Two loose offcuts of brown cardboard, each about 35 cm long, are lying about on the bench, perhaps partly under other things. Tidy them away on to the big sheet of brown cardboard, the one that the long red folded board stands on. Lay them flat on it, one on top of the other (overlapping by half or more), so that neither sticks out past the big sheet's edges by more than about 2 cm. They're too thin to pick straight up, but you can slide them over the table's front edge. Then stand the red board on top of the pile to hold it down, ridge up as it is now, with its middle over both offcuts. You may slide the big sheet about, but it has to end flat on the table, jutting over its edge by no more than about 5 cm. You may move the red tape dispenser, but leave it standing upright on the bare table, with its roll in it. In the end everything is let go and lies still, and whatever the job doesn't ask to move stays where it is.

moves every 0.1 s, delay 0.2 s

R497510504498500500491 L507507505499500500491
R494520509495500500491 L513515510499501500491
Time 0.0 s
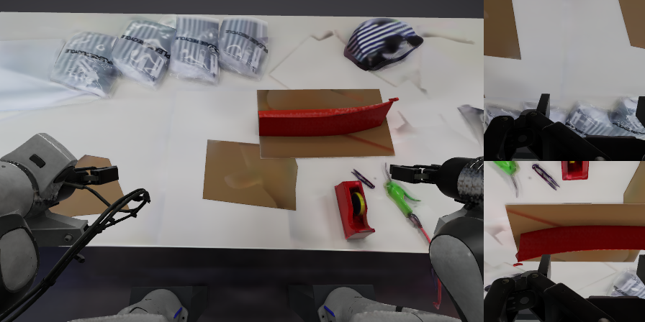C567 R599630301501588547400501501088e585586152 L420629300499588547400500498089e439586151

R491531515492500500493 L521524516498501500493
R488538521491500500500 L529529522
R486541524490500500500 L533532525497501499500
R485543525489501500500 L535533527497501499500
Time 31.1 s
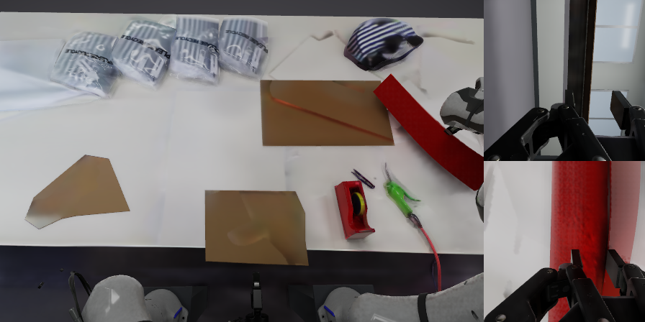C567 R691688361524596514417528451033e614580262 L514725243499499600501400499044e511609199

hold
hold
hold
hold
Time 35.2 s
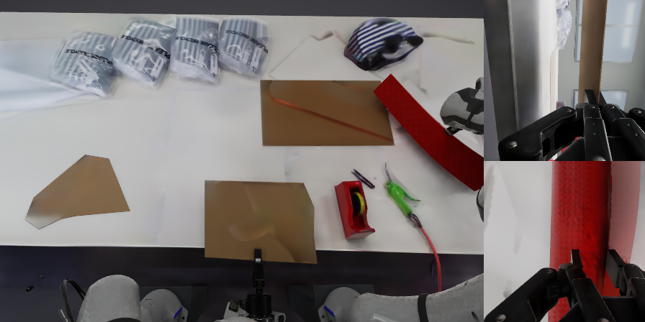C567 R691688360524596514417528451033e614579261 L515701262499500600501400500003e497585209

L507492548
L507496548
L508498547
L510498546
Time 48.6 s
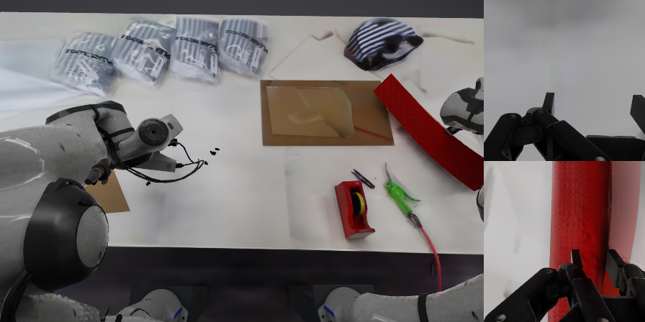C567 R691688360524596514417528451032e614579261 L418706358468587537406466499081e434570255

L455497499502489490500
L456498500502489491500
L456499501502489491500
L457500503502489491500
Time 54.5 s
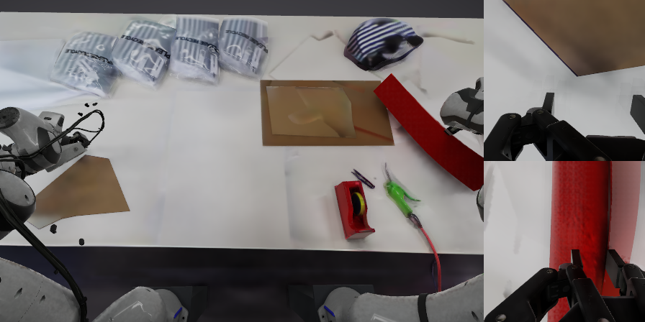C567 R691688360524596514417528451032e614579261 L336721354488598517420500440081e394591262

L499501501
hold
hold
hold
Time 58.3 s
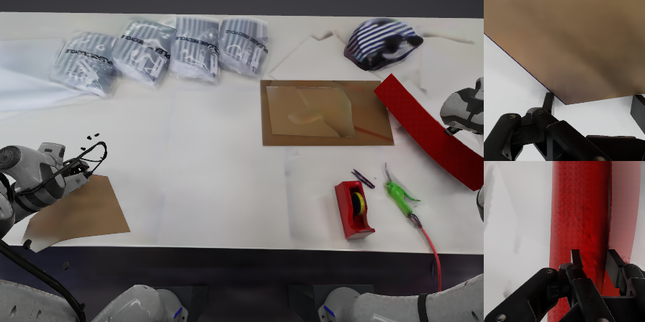C567 R691688360524596514417528451032e614579261 L340726327486598517421500439081e395582254

L517500470499503498500
L514497477499503498500
L512493483
L510482490
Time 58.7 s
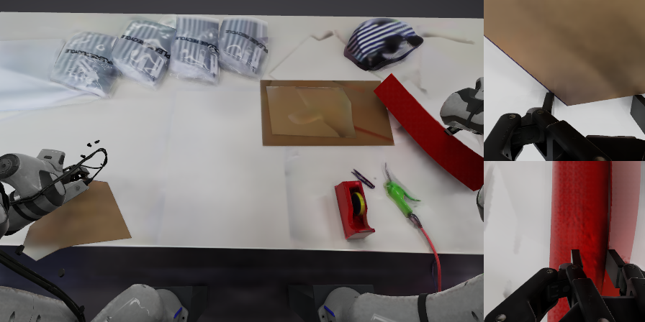C567 R691688360524596514417528451032e614579261 L341726321486598517421499439081e396580251

L508471494
L508469495
L508470493
L509479491
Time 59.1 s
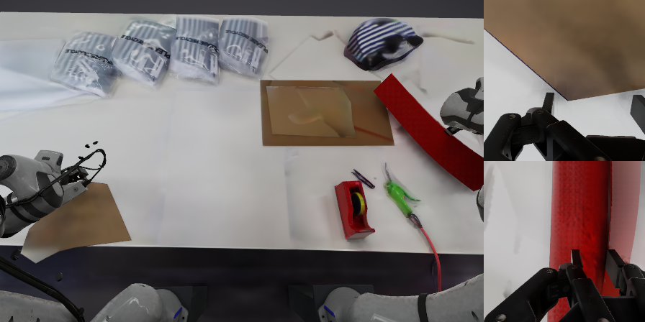C567 R691688360524596514417528451032e614579261 L341724321487598517420500439081e397579249

L510487490
L511493490
L511495490
L510495491
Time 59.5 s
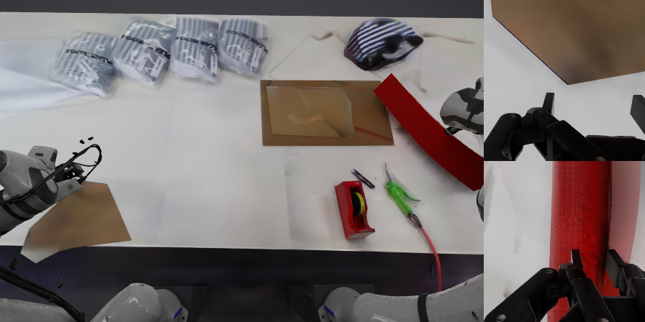C567 R691688360524596514417528451032e614579261 L341719321486598517420500439081e399576247

L508494492
L505494494
L503496497
L501498499
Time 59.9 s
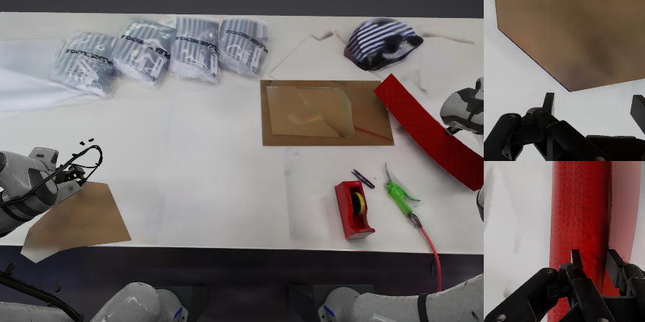C567 R691688360524596514417528451032e614579261 L343718319488598517419500441081e399575246

hold
L499502501
L499502501
L499502501
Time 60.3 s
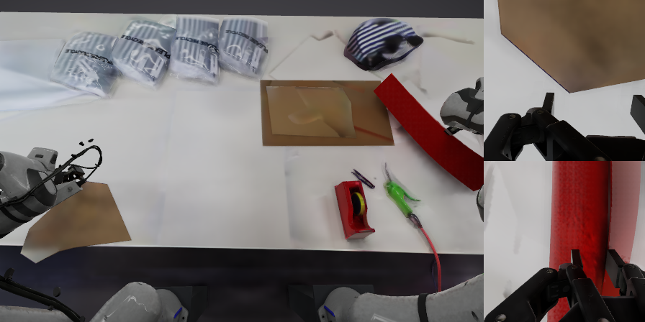C567 R691688360524596514417528451032e614579261 L344717318488598516419500441081e400574244

L499502501
L499502501
L499502501
L499502501
L499502501
L498494496505499495464
L497486491509499490464
L494480483513499485466
L492475475515499483476
L492476471516499482486
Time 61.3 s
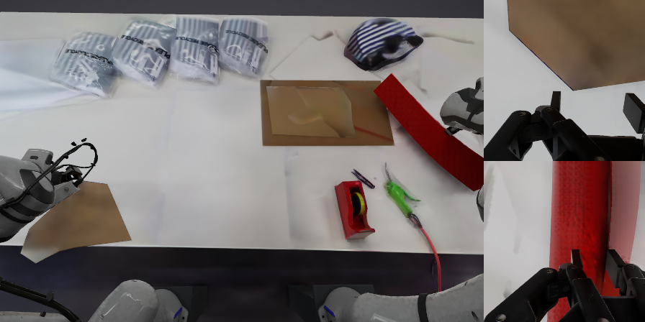C567 R691688360524596514417528451032e614579261 L344715318495597522420510440064e398573240

L494479471516500481495
L496486472516500481500
L495491474517500481500
L492495475518499480500
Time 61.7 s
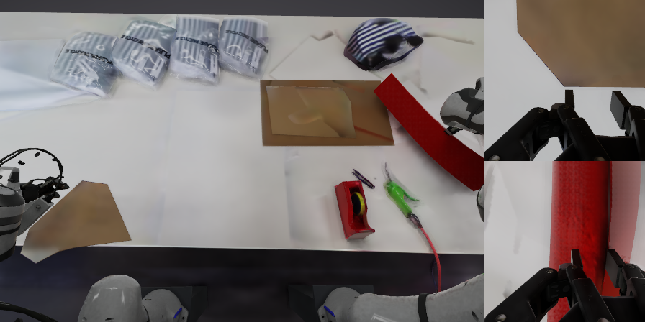C567 R691688360524596514417528451032e614579261 L341710309514592538426535442044e392572225

L490497476519499480500
L486499474520498479500
L484499472520498479500
L481500469520498479500
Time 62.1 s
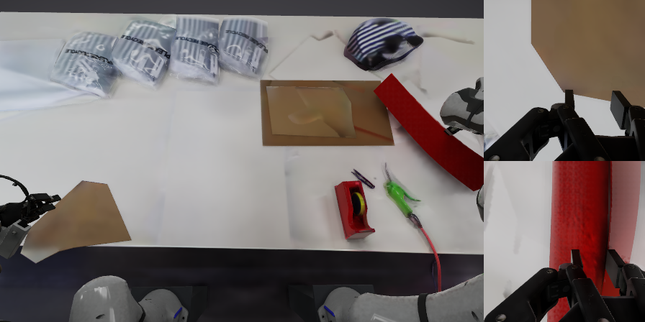C567 R691688360524596514417528451032e614579261 L340707298531580552436558449044e388574214

L479501465519498479500
L478503463518498480500
L478504461517499480500
L478505460515500482500
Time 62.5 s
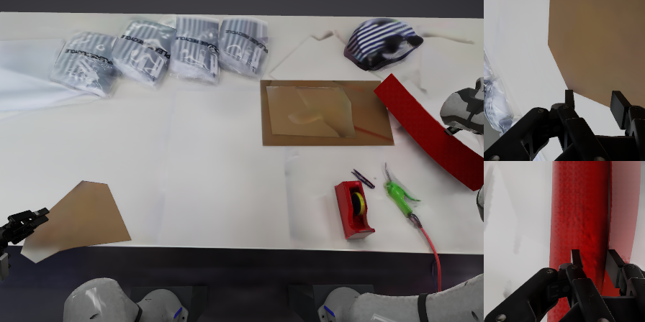C567 R691688360524596514417528451032e614579261 L336705286546557568454581463044e379583200

L479507459514500482500
L479508457512500483500
L479509456512501484500
L479509455511501484500
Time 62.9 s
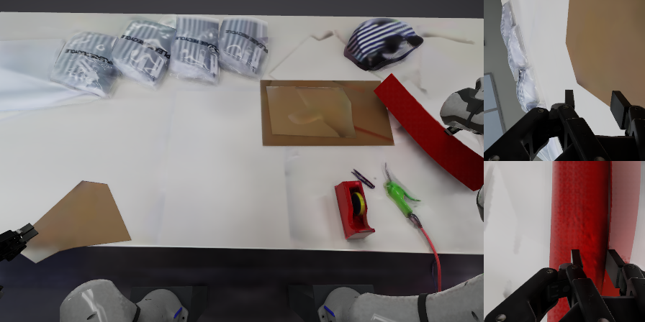C567 R691688360524596514417528451032e614579261 L331704275552539576468592475044e373593191

L479510455510501484500
L479511455508502485500
L479512456507502485500
L480520458506502485500
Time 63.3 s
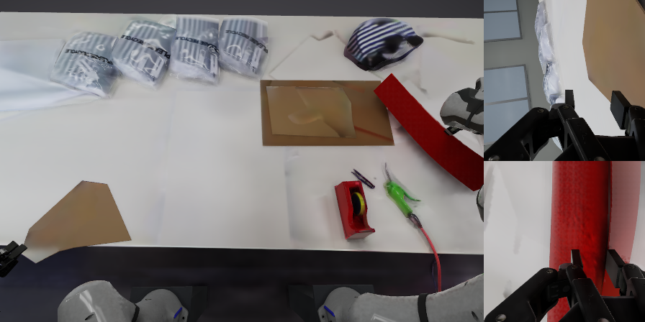C567 R691688360524596514417528451032e614579261 L324703261555517582483598491044e368607182

L482527459506502485500
L487540468503503488500
L491547478501503491500
L495545487499503493500
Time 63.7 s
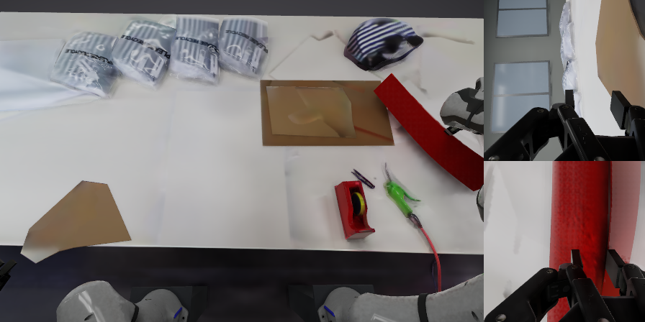C567 R691688360524596514417528451032e614579261 L319705249556502583494600501044e365621178

L498541493497504494500
L500536496495505496500
L501533497494505497500
L502529498494505497500
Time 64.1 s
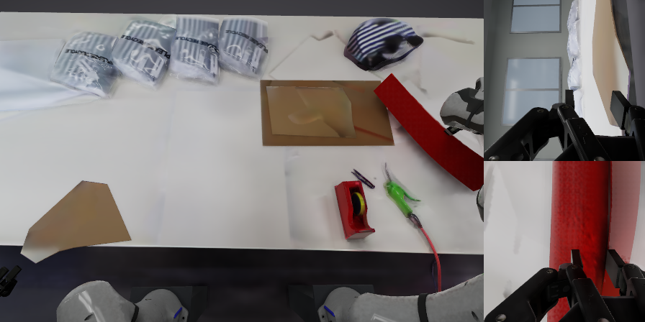C567 R691688360524596514417528451032e614579261 L317714247554497584498600505044e363633177

L504527497494505497500
L505525497494505497500
L505522496494505497500
L506522496494505497500
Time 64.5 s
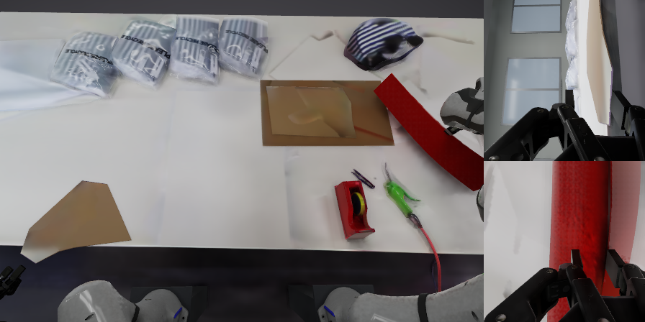C567 R691688360524596514417528451032e614579261 L316718247555496584498600506044e362638178

L506523496493505498500
L506524497493505498500
L506521497494505498500
L506519497494505498500
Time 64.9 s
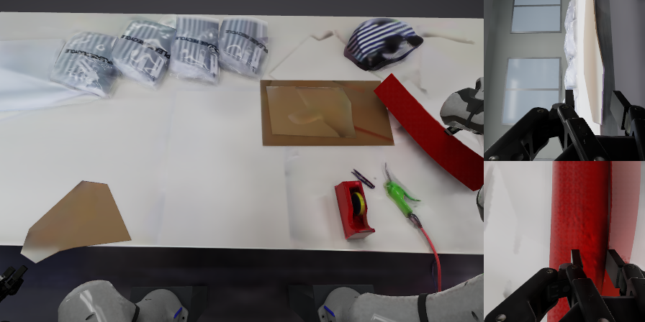C567 R691688360524596514417528451032e614579261 L316721247555496584498600505044e362641178

L507517497494505498500
L507516497494505498500
L507515497494505498500
L505512498495504498500
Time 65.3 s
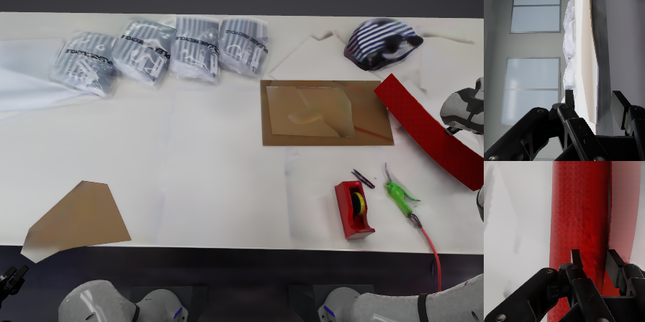C567 R691688360524596514417528451032e614579261 L316723247555497583498600505044e362642179

L503508499496503498500
L501504500498501498500
hold
hold
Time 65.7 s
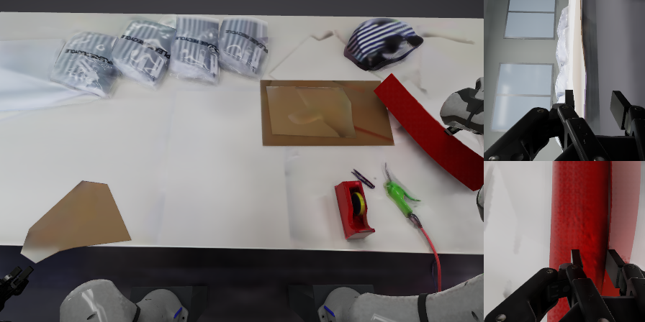C567 R691688360524596514417528451032e614579261 L317726246558500581500600501044e361643181

hold
hold
hold
L500498500
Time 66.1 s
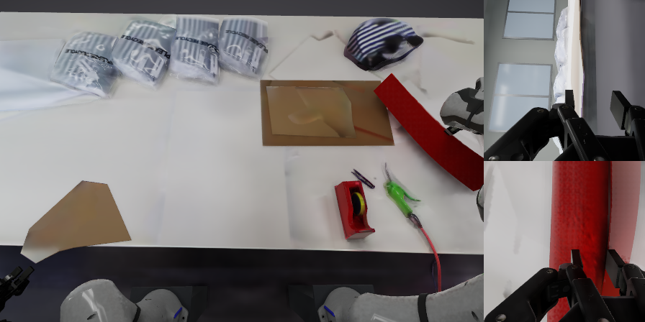C567 R691688360524596514417528451032e614579261 L317726246558500581501600500044e361644181

L500498500
L500498500
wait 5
L500498501
L500498501
L505497508
L509495514
L513495521
L515496524
L517497525498500503500
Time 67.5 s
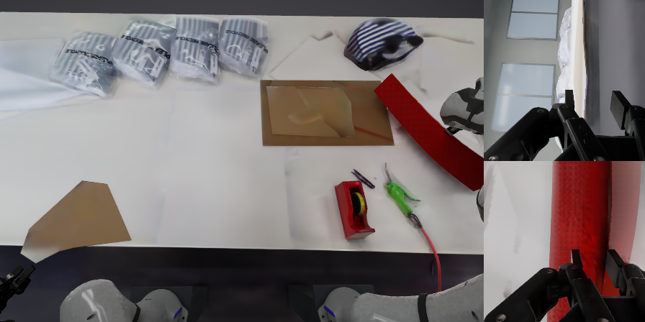C567 R691688360524596514417528451032e614579261 L319725249558497581503600502044e361643181

L518498525497500503500
L515499520497500504460
L513500516497499504460
L508501510497499504460
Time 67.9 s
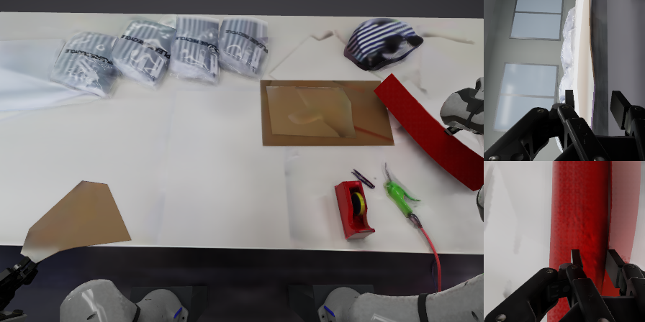C567 R691688360524596514417528451032e614579261 L324724256559496581504600502042e361639181

L505502506497499504468
L503502503497500504478
L501502502498500504487
L501501502498500503500
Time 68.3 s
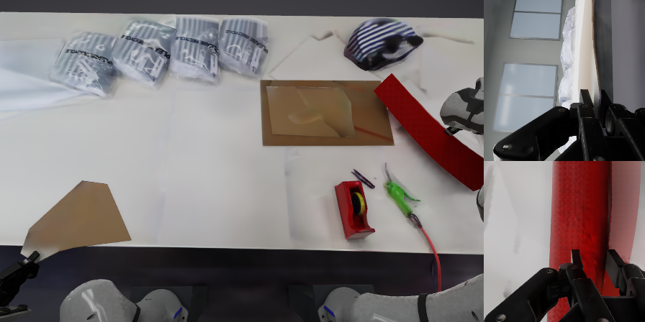C567 R691688360524596514417528451032e614579261 L326724258558496581503600502008e361637181

L501500502498500503500
L501494502498500503500
L500489501498500503497
L500470501498500502497
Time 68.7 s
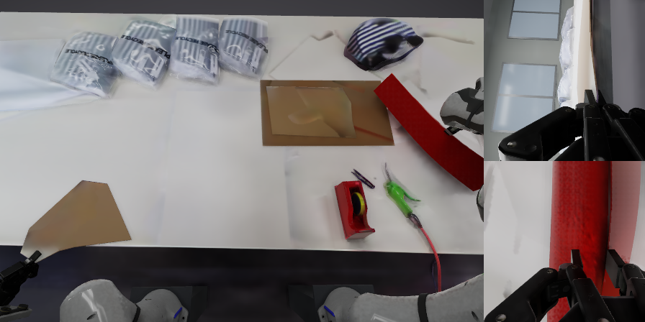C567 R691688360524596514417528451032e614579261 L326724259558497581502600502003e361635181

L500452501
L504437502
L508427502
L522439507
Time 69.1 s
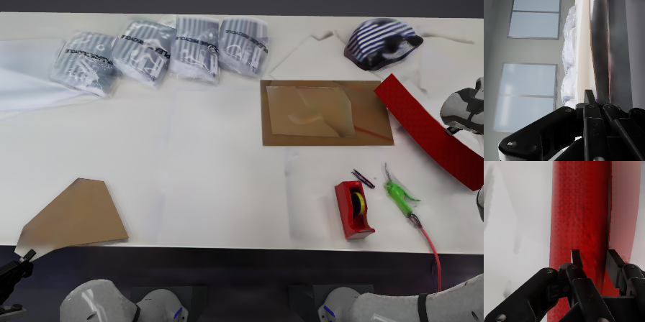C567 R691688360524596514417528451032e614579261 L325716259558498581501600502003e362629181

L534454513497502500497
L540469517498503499497
L542484522
L543493525499501501497
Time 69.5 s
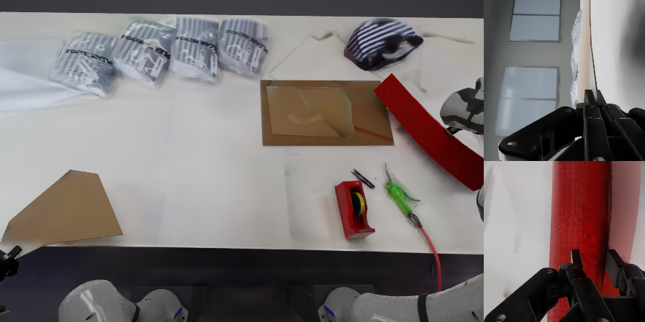C567 R691688360524596514417528451032e614579261 L331698263560498580501600501003e366612182

L542497526499501502497
L542498526499502502497
L541498526498502502497
L540498526498502503497
